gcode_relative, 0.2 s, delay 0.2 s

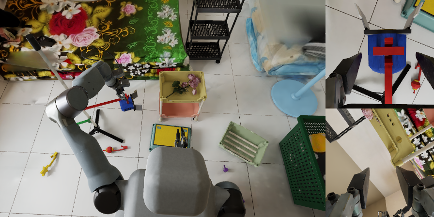R 406 -65 376, 99 11 3, -3 50 -87, 37. L 598 291 423, 11 -25 -96, -92 -39 0, 73. Camera -48 40 1535, 45 1 -89, 6 -100 2

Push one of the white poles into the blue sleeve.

T2 G91 G1 X0.7 Y0.7 Z3.2 A0.0 B-0.2 C0.0 S73.1
